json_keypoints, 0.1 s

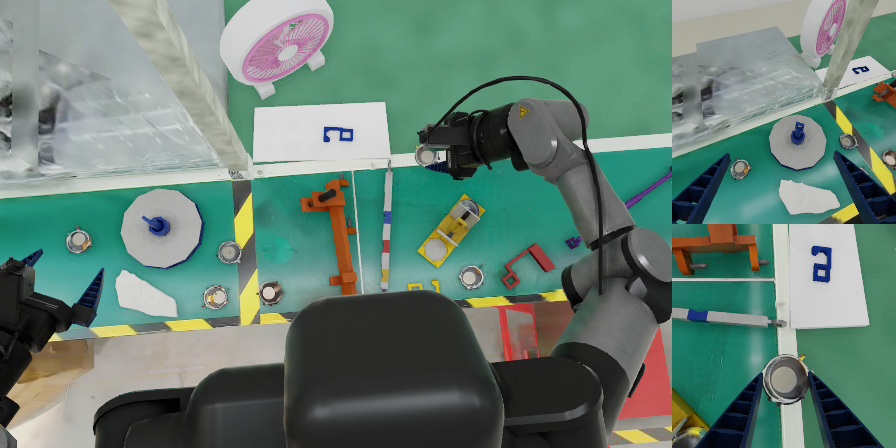R 436 -209 68, 9 52 -85, 100 -3 9, 43. L 248 418 250, 77 -30 -56, -37 -93 0, 101. Camera 129 3 1147, 17 -1 -99, -8 -100 0
{"right": {"points": [425.3, -271.1, 170.0, 404.8, -208.1, 65.0, 467.9, -210.0, 70.8]}, "left": {"points": [156.0, 454.9, 317.9, 225.8, 362.2, 250.2, 270.4, 474.7, 250.2]}}

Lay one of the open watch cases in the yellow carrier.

{"right": {"points": [420.1, -243.1, 177.7, 413.1, -192.5, 68.7, 431.8, -186.3, 72.2]}}
